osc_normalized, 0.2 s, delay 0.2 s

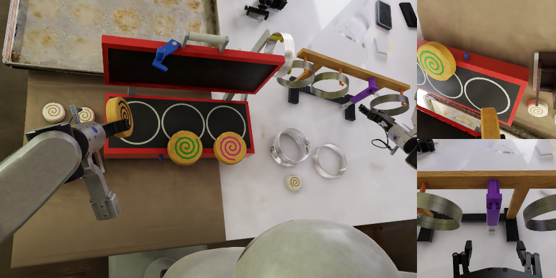R 461 -621 178, 76 -20 -62, -26 -96 0, 69. L 398 201 209, 47 -33 -82, -7 91 -40, 27. Camera 153 203 864, 29 -31 -91, -11 -95 29

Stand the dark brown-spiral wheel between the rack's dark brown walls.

[0.000, 0.000, 0.000, 0.000, 0.000, 0.000, -1.00, -0.128, 0.222, -0.081, 0.320, 0.154, 0.126, 1.00]
